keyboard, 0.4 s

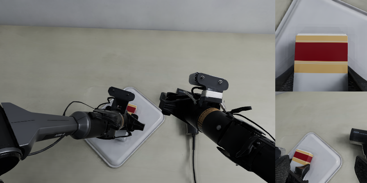R 109 493 258, -28 66 70, 93 38 1, 87. L -47 671 286, 14 88 46, 94 2 -33, 59. Camera 704, 0 87 50, 100 0 0

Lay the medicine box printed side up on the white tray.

L> d1 r32 w7 k4 q6 l3 x5
